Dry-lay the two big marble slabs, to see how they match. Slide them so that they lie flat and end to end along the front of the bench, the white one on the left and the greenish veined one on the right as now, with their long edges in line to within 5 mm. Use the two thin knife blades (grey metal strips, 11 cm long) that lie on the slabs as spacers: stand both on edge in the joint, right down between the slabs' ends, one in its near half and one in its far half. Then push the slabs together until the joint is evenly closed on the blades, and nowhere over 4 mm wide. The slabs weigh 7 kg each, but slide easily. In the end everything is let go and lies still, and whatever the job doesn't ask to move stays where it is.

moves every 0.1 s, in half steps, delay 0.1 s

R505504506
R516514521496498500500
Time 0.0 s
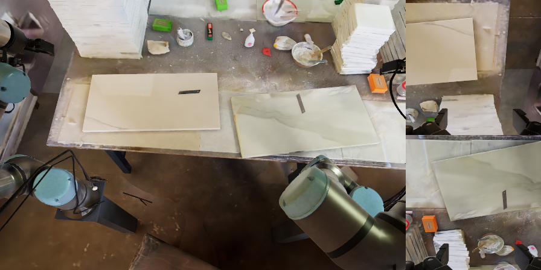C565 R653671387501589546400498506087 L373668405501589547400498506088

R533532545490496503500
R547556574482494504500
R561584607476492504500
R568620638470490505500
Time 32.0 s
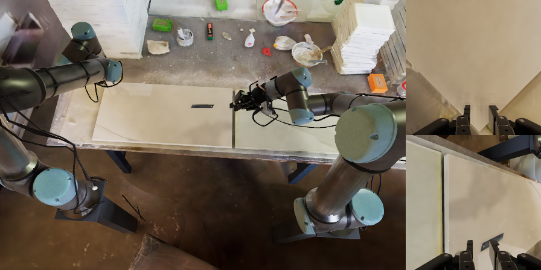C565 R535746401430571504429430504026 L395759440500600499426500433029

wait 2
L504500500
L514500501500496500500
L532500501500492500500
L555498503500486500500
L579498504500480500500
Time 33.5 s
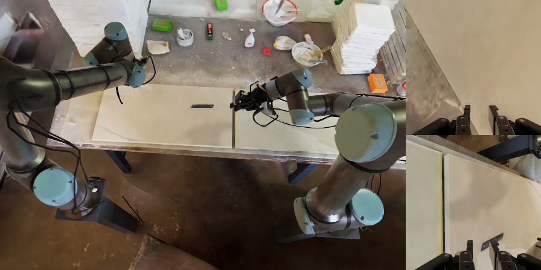C565 R535747401429571504429429504026 L428757439501600500447500415029

L698494446498452500500
L695496439498452500500
L690496429498452500500
L683496424500454500500
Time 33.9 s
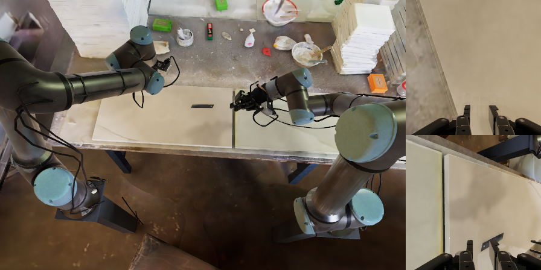C565 R535747401429571504429429504026 L452757434501600500465500406029

L673496419500456500500
L659496418500458500500
L643498420500462500500
L625498425500466502500
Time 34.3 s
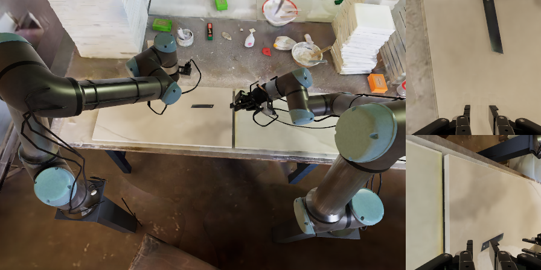C565 R535747401429571504429429504026 L473756424501600500484500401029

L606498433500472502500
L585500445500478502500
L560500458500484500500
L537500472500490500500
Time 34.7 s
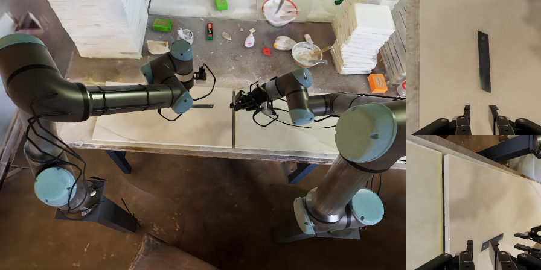C565 R535747401429571504429429504026 L486756416500600500496500400029

L521502484
L511502493
L506502497
L504500498
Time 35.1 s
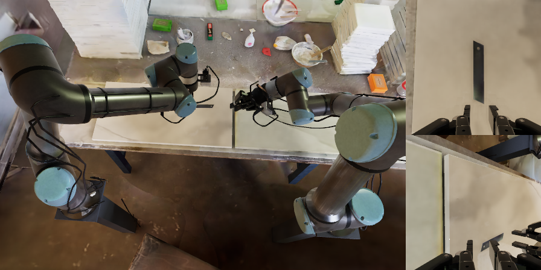C565 R535747401429571504429429504026 L489756414500600500499500400029

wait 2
L508506499
L512510499
L512512501
L514516501
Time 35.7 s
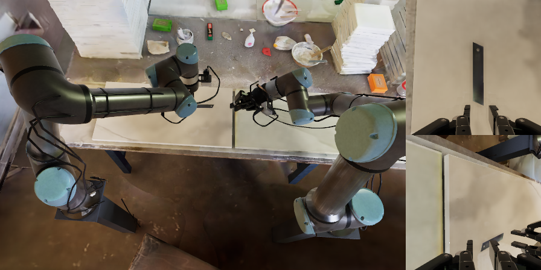C565 R535747401429571504429429504026 L490756414500600500499500400029

L514516501
L514516501
L512512499
L512512499
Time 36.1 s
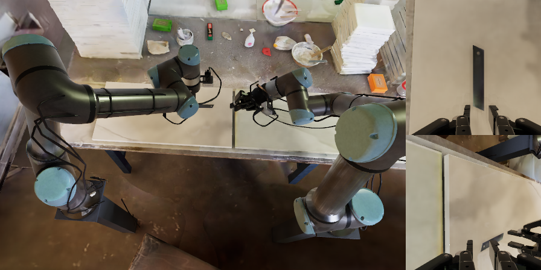C565 R535747401429571504429429504026 L492758414500600500499500400029

L510512499
L510512499
L510512501
L508510501
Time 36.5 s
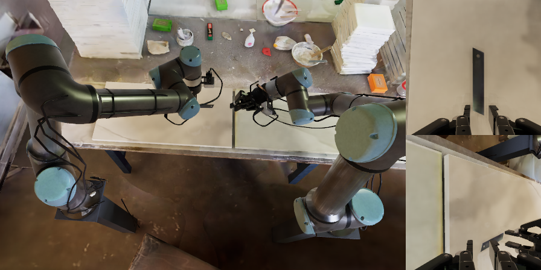C565 R535747401429571504429429504026 L493759413500600500499500400029

L506510501
L504510500
L504512500
L504512500
